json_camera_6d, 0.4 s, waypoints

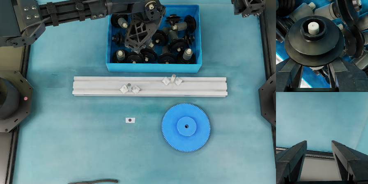R 282 -248 712, 2 27 96, -12 -95 27, 34. L 23 -161 772, 1 28 96, 53 -81 23, 24. Camera 801, -2 -27 -96
{"right": {"position": [0.282, -0.248, 0.712], "rotation": [-0.993, 0.117, -0.016, -0.117, -0.955, 0.273], "gripper": 0.034}, "left": {"position": [0.023, -0.161, 0.772], "rotation": [-0.845, -0.512, 0.155, 0.535, -0.813, 0.231], "gripper": 0.024}}

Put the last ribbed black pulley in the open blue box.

{"right": {"position": [0.283, -0.248, 0.713], "rotation": [-0.992, 0.128, -0.020, -0.129, -0.953, 0.275], "gripper": 0.034}, "left": {"position": [0.054, -0.162, 0.784], "rotation": [-0.845, -0.511, 0.161, 0.535, -0.816, 0.220], "gripper": 0.000}}
